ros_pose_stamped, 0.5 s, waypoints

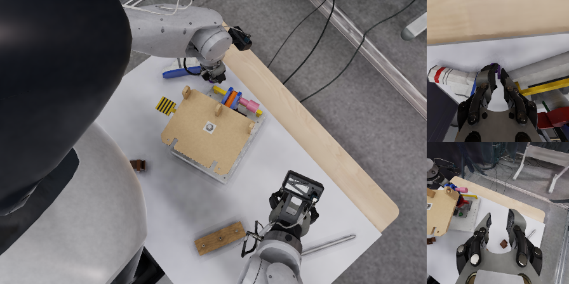R 374 -203 248, 80 38 -47, 43 -91 -1, 34. L 460 175 26, 7 -4 -100, -7 -100 4, 5. Camera 142 -192 1115, 17 20 -96, 76 -65 0
right_pose: {position: {x: 0.3735, y: -0.2028, z: 0.2484}, orientation: {x: -0.837, y: -0.185, z: -0.502, w: 0.116}}
right_gripper: {position: 0.0339}
left_pose: {position: {x: 0.4603, y: 0.1749, z: 0.0262}, orientation: {x: 0.999, y: -0.036, z: 0.036, w: 0.019}}
left_gripper: {position: 0.0050}

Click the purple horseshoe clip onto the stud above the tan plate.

right_pose: {position: {x: 0.3735, y: -0.2026, z: 0.2485}, orientation: {x: -0.837, y: -0.186, z: -0.502, w: 0.115}}
right_gripper: {position: 0.0343}
left_pose: {position: {x: 0.4201, y: 0.1389, z: 0.1803}, orientation: {x: 0.983, y: -0.177, z: 0.043, w: 0.018}}
left_gripper: {position: 0.0000}
